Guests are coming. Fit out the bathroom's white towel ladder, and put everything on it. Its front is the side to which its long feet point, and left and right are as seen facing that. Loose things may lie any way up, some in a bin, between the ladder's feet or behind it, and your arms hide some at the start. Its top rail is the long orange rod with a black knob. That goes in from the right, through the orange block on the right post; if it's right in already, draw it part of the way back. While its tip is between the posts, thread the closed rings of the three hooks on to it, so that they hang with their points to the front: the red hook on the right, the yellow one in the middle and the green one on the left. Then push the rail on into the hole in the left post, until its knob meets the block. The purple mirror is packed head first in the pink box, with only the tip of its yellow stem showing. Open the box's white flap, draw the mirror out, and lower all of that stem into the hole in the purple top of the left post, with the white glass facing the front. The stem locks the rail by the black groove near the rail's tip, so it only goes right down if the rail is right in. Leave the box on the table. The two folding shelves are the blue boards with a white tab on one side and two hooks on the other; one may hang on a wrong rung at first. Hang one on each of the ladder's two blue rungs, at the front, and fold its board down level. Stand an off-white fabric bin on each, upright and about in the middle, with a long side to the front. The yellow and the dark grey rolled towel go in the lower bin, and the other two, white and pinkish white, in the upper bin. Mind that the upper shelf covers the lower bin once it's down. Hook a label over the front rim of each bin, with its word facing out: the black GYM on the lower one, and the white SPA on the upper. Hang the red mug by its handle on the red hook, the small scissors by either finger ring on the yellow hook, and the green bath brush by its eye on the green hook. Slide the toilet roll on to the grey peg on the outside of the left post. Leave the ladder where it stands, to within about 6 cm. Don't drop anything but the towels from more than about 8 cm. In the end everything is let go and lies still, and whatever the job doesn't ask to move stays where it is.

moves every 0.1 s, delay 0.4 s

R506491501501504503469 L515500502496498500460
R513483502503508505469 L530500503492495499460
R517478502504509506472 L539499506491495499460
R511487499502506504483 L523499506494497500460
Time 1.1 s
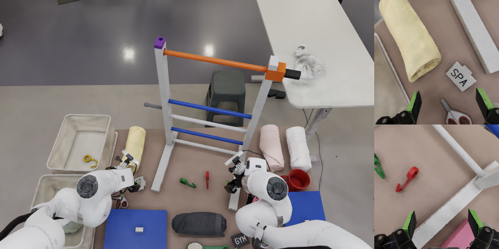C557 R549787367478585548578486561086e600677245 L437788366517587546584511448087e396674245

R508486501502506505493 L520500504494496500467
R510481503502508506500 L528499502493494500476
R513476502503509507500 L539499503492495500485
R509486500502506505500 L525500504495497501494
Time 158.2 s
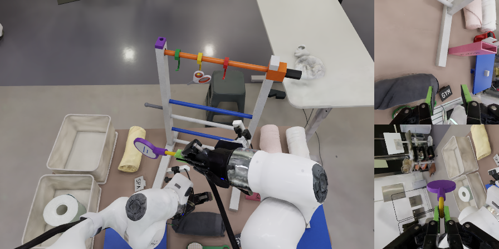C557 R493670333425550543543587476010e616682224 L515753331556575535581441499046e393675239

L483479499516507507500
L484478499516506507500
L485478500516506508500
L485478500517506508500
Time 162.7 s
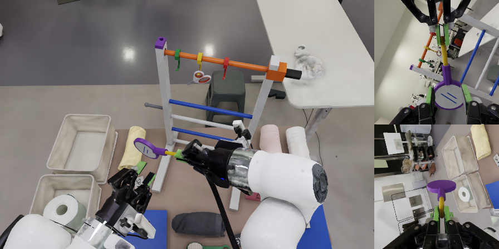C557 R493670333425550543543587476010e616682224 L474678328551503586542587473046e381699188

L507501512
L507500512
L506499508
L505499506
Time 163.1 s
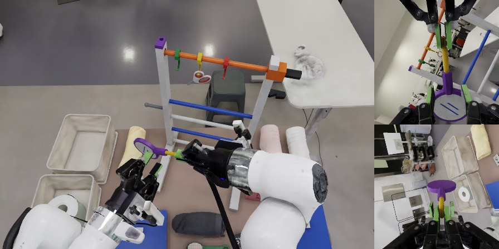C557 R493670333425550543543587476010e616682224 L478678335549501587544586474046e394695190

L503500504
L503500504e509500501
L504500504
L505500506
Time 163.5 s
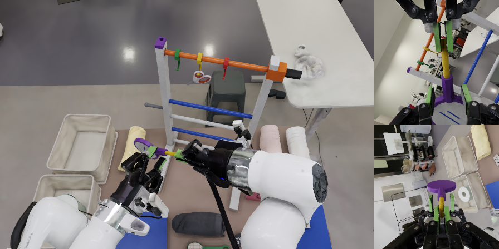C557 R493670333425550543543587476010e616682224 L480678339549501587544586474046e399693193

L505500506
L503500503
hold
L501500500500499500460
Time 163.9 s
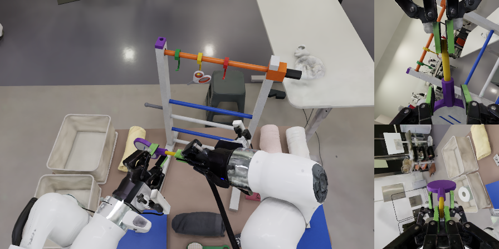C557 R493670333425550543543587476010e616682224 L481678341549501587544586474046e402692194

L501501500500499500460
L500500500500499500460
L499500499501500499466
L499500500500500499475
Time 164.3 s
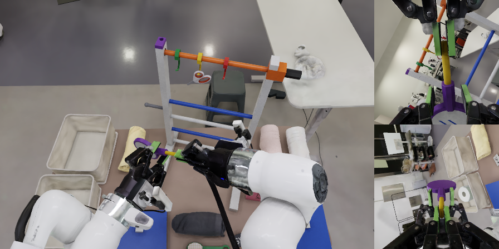C557 R493670333425550543543587476010e616682224 L482678342549501587544586474045e404691196

L499500500500500500482e497500500
L500500500500500500482
L500500500500500500482
hold
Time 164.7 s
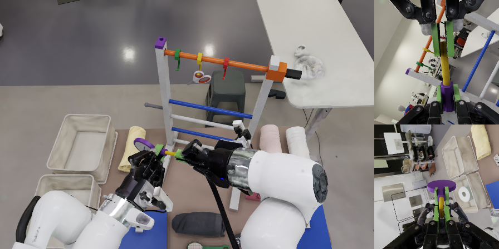C557 R493670332425550543543587476010e616682224 L482678342549500587545586475019e405691195

hold
hold
hold
hold
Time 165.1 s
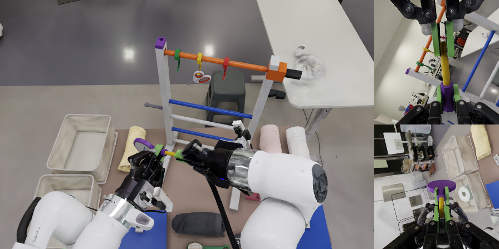C557 R493670332425550543543587476010e617682224 L482678342549501587545586475019e405691195

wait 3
R500500500500500500521
R500500500500500500521
R500500500500500500521
R499501498500499500512
R499500498
hold
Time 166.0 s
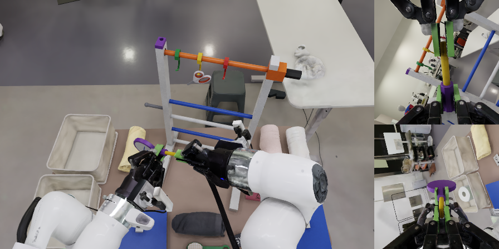C557 R493670332425550543543587476010e617682224 L482678342549500587545586475019e405691195

hold
hold
hold
hold
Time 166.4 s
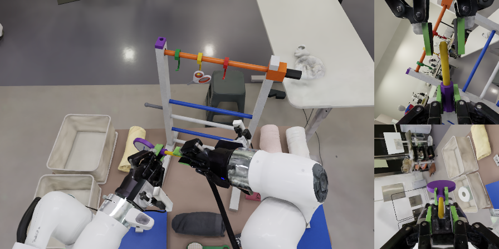C557 R493670333425550543544587476032e617682224 L482678342549500587545586475019e405691195

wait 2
R511493493
R522486487
R529481482
R519489490
R519503497498500497510
R526513499497499494510
R529511497498498494508
R524516499498498495500
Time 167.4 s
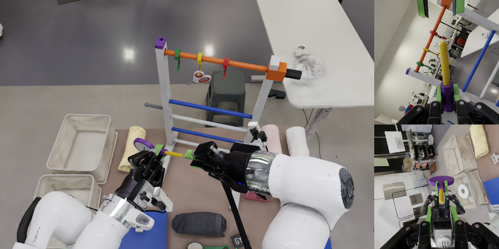C557 R501665328424549543543587476032e621684219 L482678342549500587545586475019e405691195

R518525504497497494500
R521530507497497492500
R515517503498498495500
R515517502498498495500 L497496500501500504490
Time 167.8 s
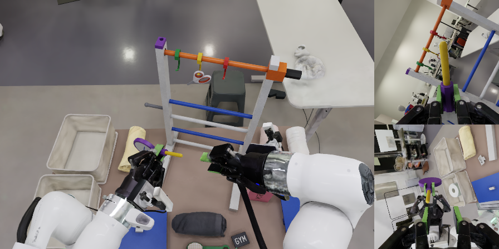C557 R512668326427556539550583474042e625687217 L482678342549500587545586475019e405691195

R517524504498497494500 L494491500503499507490
R523529506497497493500 L493487499503499507490
R515517503498498496500 L496493499502500505490
R515517502498498495500 L499492507502500507490
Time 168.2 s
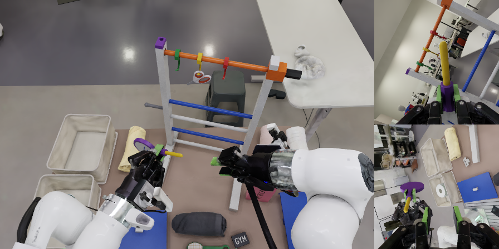C557 R519678328431564534558577473042e627687217 L482678342549501587544587475019e404691195

R519523503497497494500 L501488516504499510490
R524529505496497493500 L502482520505499510490
R515517504498498496500e498500498 L502489512503500506490
R515516502499498495500e497500498 L500490512503500507490
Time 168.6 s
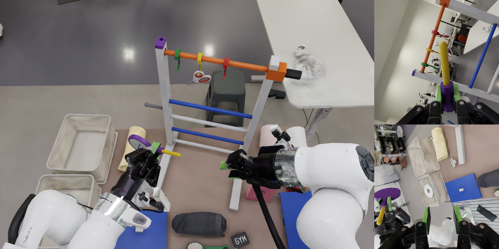C557 R526688329435570528565571473042e629688217 L480675342548502588535591479019e399690196

R519522503498497494500 L501488514504499510490
R525529505496497493500 L502483519505499511490
R515518504498498496500 L502489512503500507490
R515517503498498496500 L501490511503500507490
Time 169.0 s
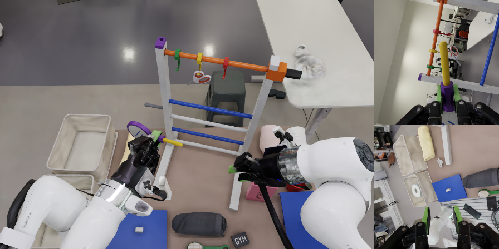C557 R534697330439576522571565473042e630688218 L480670349547503588523596484019e398685203

R519522502497497494500 L500488513504499510490
R526528504496497493500 L501483519505499510490
R516516504498498496500 L502489513503500506490
R515517503498498496500 L501490511503500507490
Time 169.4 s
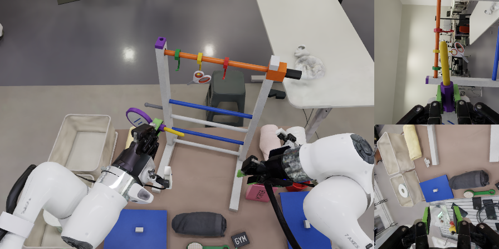C557 R542706331444581517577558474042e629688218 L481665355545505589510599490019e396682210

R521522502497497494500 L501487512504499510490
R526528504496496493500 L501483518505499510490
R516517503498498496500 L502489513503500507490
R516517502498498496500 L501490512503500507490
